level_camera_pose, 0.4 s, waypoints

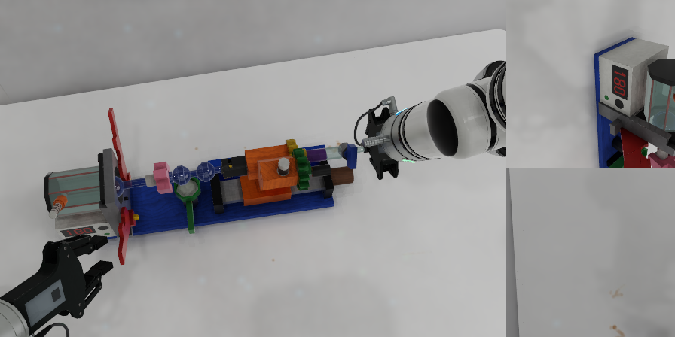R 161 676 380, -7 90 42, 14 43 -89, 0. L -183 638 211, 40 61 68, -10 -71 70, 26. Camera 785, 0 89 46, 100 0 0
R540669345493590542514543411000 L454660303540561568490429570026

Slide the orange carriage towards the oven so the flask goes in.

R537669345492591542514543411000 L454660303539561569489429569027
